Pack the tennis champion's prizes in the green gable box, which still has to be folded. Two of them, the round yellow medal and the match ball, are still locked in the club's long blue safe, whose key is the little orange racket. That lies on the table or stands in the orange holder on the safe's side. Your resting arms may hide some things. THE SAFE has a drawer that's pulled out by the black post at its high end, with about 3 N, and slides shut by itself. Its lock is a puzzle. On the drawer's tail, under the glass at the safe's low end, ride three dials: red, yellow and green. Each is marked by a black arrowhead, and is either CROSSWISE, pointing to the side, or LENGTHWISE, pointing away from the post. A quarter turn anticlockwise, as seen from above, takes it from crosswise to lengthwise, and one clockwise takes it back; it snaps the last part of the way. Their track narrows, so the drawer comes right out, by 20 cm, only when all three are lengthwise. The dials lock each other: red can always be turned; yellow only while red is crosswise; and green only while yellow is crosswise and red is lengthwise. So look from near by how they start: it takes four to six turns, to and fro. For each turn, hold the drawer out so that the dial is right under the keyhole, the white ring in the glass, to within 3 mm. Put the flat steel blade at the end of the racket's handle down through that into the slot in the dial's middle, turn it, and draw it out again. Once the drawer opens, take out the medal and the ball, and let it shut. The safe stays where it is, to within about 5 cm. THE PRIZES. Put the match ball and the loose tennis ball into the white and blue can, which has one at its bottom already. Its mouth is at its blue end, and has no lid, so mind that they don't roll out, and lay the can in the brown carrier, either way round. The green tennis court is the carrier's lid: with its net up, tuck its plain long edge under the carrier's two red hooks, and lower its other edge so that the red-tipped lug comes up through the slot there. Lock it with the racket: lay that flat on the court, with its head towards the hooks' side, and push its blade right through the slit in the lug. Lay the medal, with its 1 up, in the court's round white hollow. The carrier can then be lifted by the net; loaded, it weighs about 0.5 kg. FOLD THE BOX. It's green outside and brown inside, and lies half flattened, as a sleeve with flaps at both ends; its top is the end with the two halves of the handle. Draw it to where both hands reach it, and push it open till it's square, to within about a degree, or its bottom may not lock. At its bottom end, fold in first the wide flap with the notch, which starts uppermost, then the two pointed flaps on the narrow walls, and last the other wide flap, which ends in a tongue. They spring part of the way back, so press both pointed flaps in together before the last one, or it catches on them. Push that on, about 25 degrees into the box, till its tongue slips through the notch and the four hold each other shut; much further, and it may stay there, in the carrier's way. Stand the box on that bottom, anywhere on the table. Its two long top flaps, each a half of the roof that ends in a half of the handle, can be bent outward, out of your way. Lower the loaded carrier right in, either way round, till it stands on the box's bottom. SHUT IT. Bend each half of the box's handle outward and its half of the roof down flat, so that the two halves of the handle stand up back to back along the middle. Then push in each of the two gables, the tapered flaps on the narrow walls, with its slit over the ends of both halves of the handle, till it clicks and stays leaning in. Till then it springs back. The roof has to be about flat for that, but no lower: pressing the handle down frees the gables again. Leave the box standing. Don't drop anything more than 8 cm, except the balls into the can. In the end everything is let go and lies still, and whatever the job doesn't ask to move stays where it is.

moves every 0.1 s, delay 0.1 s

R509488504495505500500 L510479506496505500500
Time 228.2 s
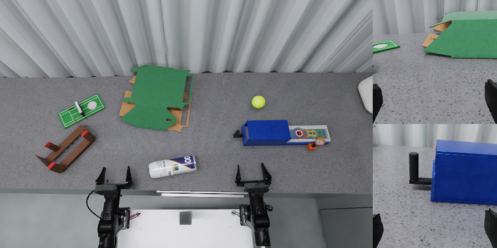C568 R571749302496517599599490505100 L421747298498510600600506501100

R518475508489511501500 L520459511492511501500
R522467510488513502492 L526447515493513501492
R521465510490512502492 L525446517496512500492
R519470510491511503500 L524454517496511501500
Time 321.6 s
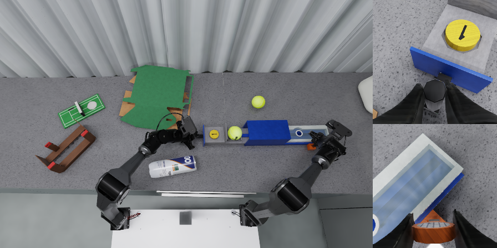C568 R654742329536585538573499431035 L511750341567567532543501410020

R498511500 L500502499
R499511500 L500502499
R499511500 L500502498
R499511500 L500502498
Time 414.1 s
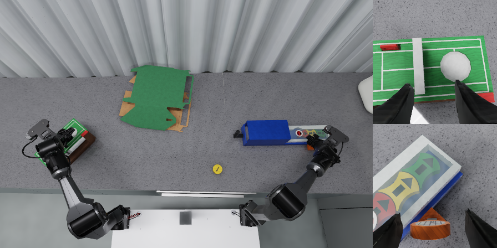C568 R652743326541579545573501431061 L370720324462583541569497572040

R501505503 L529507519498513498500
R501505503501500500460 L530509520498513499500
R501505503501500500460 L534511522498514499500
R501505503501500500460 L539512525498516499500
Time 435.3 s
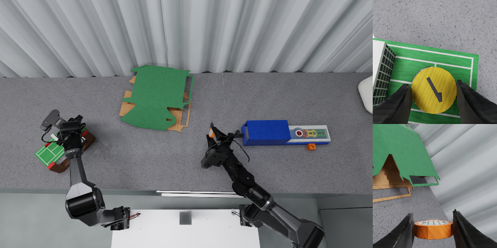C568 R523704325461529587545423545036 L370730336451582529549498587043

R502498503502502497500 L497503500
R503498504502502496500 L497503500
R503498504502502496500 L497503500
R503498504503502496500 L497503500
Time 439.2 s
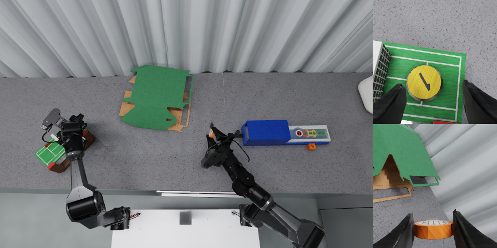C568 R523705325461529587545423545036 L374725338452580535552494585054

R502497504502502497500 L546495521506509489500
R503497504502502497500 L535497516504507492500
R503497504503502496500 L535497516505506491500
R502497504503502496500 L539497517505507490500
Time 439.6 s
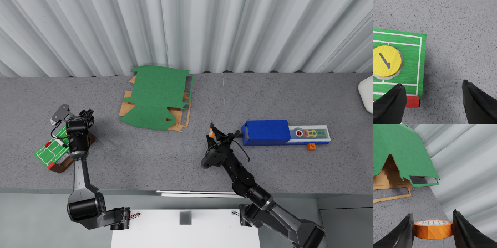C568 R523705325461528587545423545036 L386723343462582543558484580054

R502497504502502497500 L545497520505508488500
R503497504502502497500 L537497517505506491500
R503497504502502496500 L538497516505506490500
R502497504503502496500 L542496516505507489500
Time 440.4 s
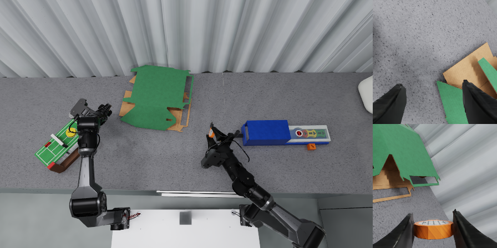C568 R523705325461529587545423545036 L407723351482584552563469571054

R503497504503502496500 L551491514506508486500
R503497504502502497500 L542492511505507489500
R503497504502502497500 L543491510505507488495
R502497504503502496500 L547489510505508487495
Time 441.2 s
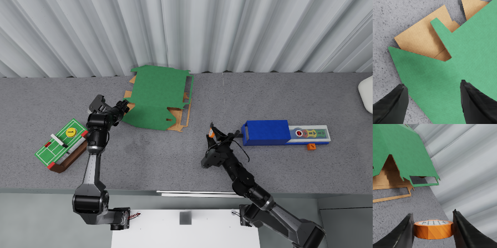C568 R523705325461528587545423545036 L429721355504583556564455562050

R503497504503502496500 L555485504504508485500
R503497504502502497500 L545486504504507487500
R503498504502502496500 L545485501504507486500
R502497504503502496500 L549484500503508485500
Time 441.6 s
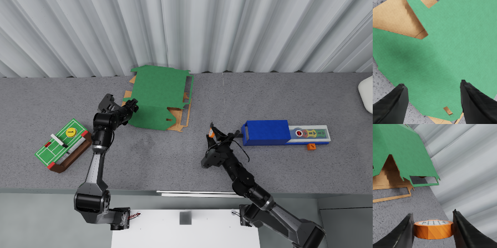C568 R523705325461528587545423545036 L441719356514581557564449557050

R503497504503502497500 L556482499503509484500
R503497504502502497500 L546483499503507486500
R502498503502502496500 L546482496502507486500
R502498504503502496500 L549481495502507484500
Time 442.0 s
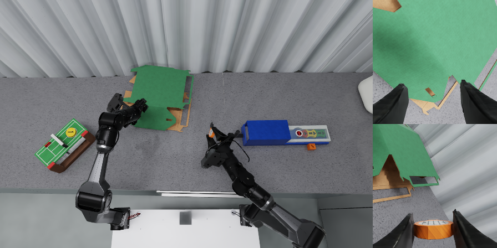C568 R523704325461528587545423545036 L452718355525579555563443553050

R503497504502502496500 L555479492502509483500
R503498504502502497500 L545481494502507485500
R503498504503502496500 L545480492502507485500
R502497504502502497500 L549478490501508484500
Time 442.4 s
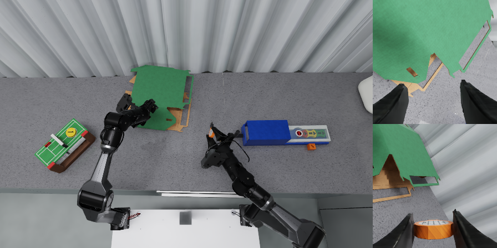C568 R523705325461529587545423545036 L463716353536577553560438550050

R502497504502502497500 L555476487500509482500
R502497504503502496500 L545478489501507484500
R503497504503502496500 L544477487500507484495
R503497504502502497500 L547475484499508483495
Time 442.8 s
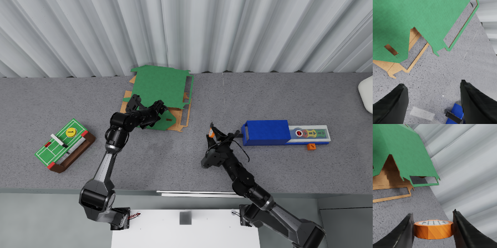C568 R523705325461528587545423545036 L474713350546574549558433546049

R503498504502502496500 L553473481499509482500
R502497504503502496500 L543476484499507484500
R502497504503502496500 L542475482499508484500
R503497504502502497500 L545472479498508482500
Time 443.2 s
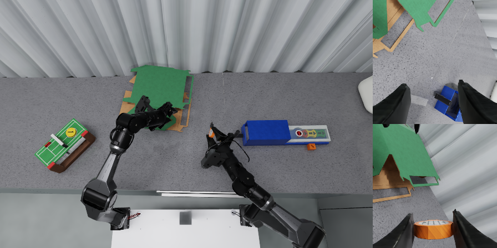C568 R523704325461528587545423545036 L485711347555571545555429544046

R503498504502502497500 L551470475497509481500
R502498504502502496500 L542472480498507483500
R502498504502502496500 L540473477498508484500
R502497504502502496500 L540474475497509485500
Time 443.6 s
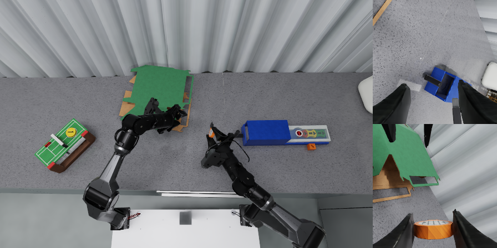C568 R523704325461528587545423545036 L495708342564567539552426543046

R503497504502502496500 L541474473497509485500
R503498504502502497500 L534476478497507487500
R502497504502502497500 L529477479497506488500
R502497504502502497500 L527477480497506488500
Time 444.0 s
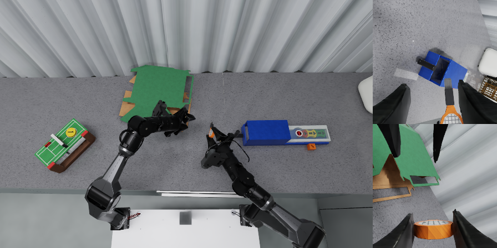C568 R523705325461529587544423545036 L503706337569564533551424541046

R503497504502502497500 L526477479497506488500
R503497504502502497500 L525478480497506488500
R503497504503502497500 L522478481497505489500
R503497504503502497500 L521478482497505489500
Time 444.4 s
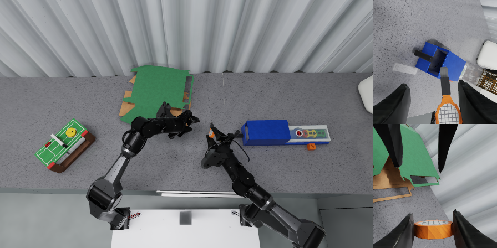C568 R523705325461529587544423545036 L507705334572563530550423540046

R503497504502502497500 L520478483497505489500
R502497504502502496500 L520478483497505489500
R502497504503502496500 L519479482496505489500
R503497504503502497500 L517479483497505490500
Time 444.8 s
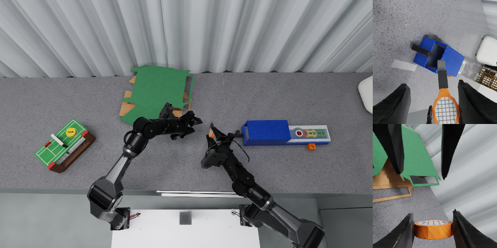C568 R523705325461529587544423545036 L510705332573562528550423540046

R503497504502502497500 L515480485497504490500
R503497504502502496500 L514480487497504491500
R502497504503502496500 L513480487497503491500
R503497504503502497500 L513481487497503491500
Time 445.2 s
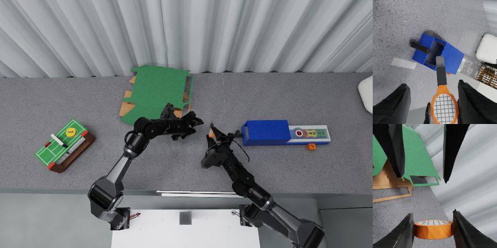C568 R523705325461529587544423545036 L511704331574562527550423540046

R503497504502502497500 L512481487497503491500
R502497504502502496500 L512481487498503491500
R503497504503502496500 L512481488498503491500
R503497504503502497500 L511481488498504491500
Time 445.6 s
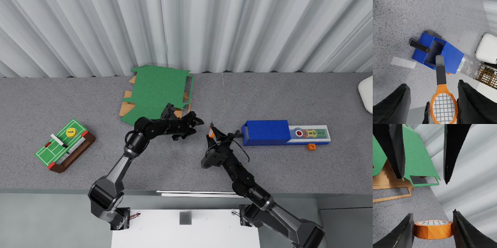C568 R523705325461529587545423545036 L511704331574562527549423541046

R503497504502502497500 L511481488498503491500
R502497504502502497500 L511481488498503491500
R502497504503502496500 L511481488498503491500
R503497504503502496500 L511481488498503491500
R503497504502502497500 L511481488498503491500
R503497504502502496500 L511481488498503491500
R502497504503502496500 L511481488498503491500
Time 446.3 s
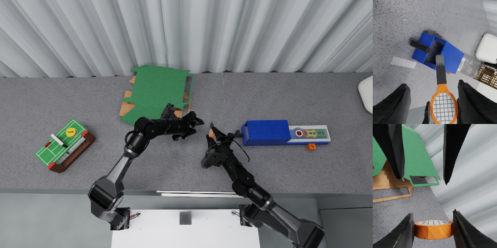C568 R523705325461529587545423545036 L511704331574562527549423541046

R503497504503502496500 L500500500500500500500
R503497504502502497500 L500500500
R503497504502502497500
R503497504503502496500 L503496497499501497500
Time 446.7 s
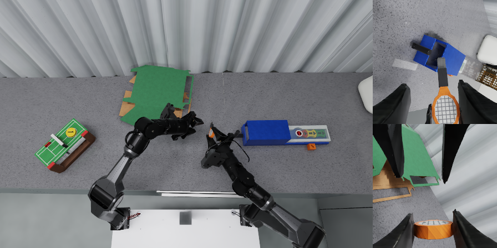C568 R523705325461529587545423545036 L510705332573563528551424540046

R502497504503502496500 L505495495498501496500
R502497504502502497500 L505495495498501497500
R503497504502502497500 L505495495498501496500
R503497504503502496500 L505495495498502496500
R503497504503502496500 L504496496499501497500
R502497504502502497500 L501498499500500499500
R502497504502502497500 L500499500500500500500
R503497504503502497500 L501498499
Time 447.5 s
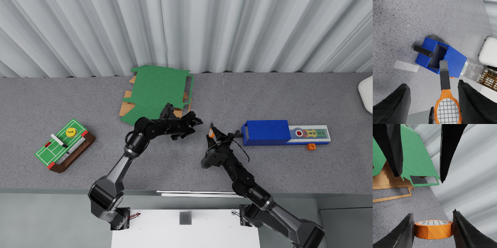C568 R523705325461529587545423545036 L510706332572564529551424540046

R503497504503502497500 L503497498
R502497504502502497500 L504496496499501497500
R502497504502502496500 L504496496499501497500
R502497504503502496500 L504496496499501497500
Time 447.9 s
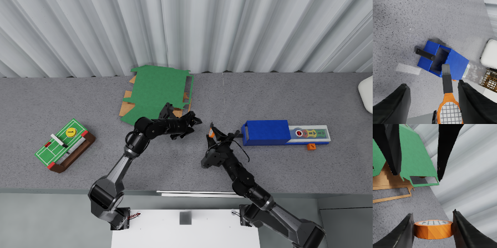C568 R523705325461528587545423545036 L509706333570565530552425540046

R503497504503502496500 L504495496499501497500
R503497504502502496500 L504495496499501497500
R503498504502502496500 L504495496499501497500
R503497504503502496500 L504495496499501497500
R503497504503502497500 L504495496499501497500
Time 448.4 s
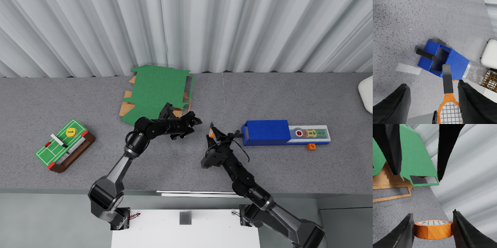C568 R523705325461529587544423545036 L509706333570565530552425540046

R502497504502502497500 L504495496499501497500
R502497504502502497500 L504496497
R503497504503502496500 L503497498
R503497504503502496500 L502497498
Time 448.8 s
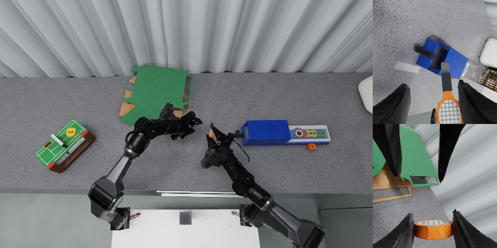C568 R523705325461529587545423545036 L510706332571564529552424540046

R502497504502502496500 L502497499
R502497504502502496500 L502497499
R503497504503502496500 L502497499
R503497504503502497500 L502497499
R503497504502502497500 L502497499
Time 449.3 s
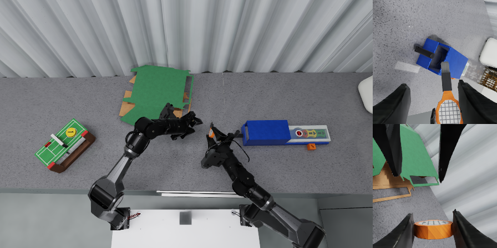C568 R523705325461529587545423545036 L510706332571564529552424540046

R502497504502502497500 L501498499
R502497504503502496500 L501498499
R503497504503502496500
R503497504502502497500
